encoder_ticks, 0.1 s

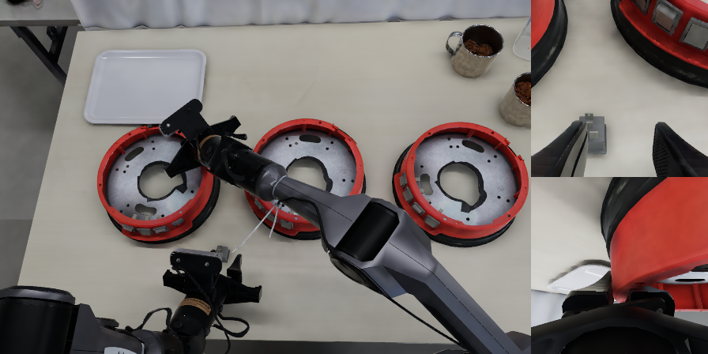R joints 54 147 -121 -20 25 26, 402 223 60, 50 48 -71, -69 72 0, 11. L joints -90 95 -10 -86 -48 7, 167 135 61, 74 -15 -65, -13 -99 7, 43. Camera 0 1 853, 38 8 -92, 6 -100 -7
2667,3725,666,1825,2331,2345,11,1028,3127,1935,1069,1503,2133,43

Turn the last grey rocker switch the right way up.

2667,3736,663,1834,2331,2332,0,1022,3146,1940,1049,1488,2120,43
